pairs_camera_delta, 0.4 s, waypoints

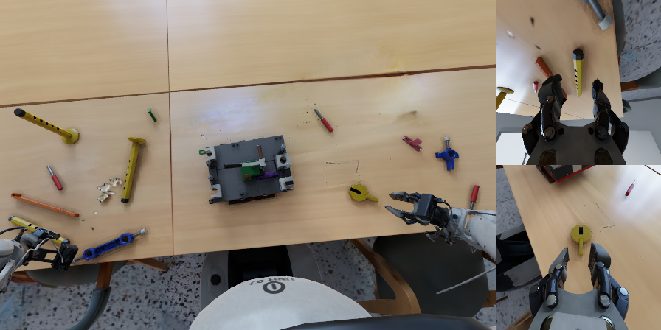R 456 118 824, -80 -25 54, 41 -89 20, 38. L -626 241 796, -20 10 97, -38 91 -17, 52. Camera 909, 0 -21 -98

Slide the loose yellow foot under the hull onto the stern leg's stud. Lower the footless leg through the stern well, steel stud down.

R: position x=+0 y=+1 z=+1 rotation rx=+0.0 ry=+0.0 rz=+0.1 grip=+1 | L: position x=-1 y=-1 z=+1 rotation rx=+0.0 ry=+0.3 rz=+0.0 grip=+1
